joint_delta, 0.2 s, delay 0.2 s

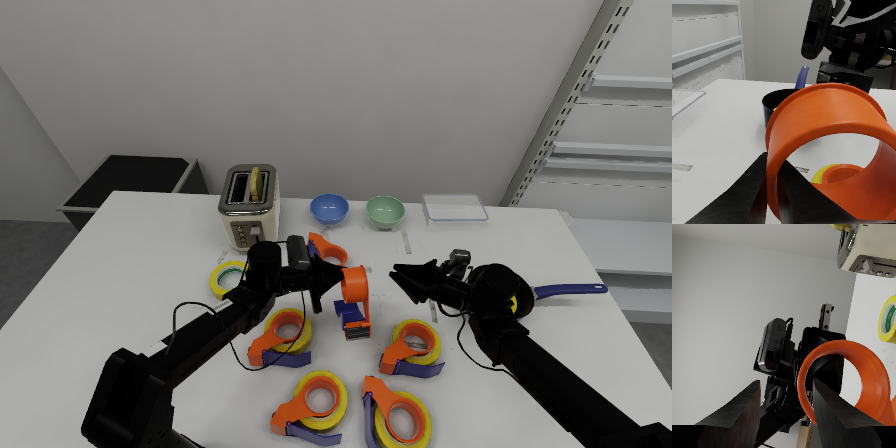R joints 15 82 52 35 -59 87, 329 -78 260, 32 94 9, 18 4 -98, 31. L joints -21 88 58 24 52 9, 356 27 213, 27 -96 -10, -96 -27 -1, 7. Camera -65 38 802, 70 2 -72, 4 -100 2

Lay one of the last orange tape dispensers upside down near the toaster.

R467451528313474304501 L565437547151526680493
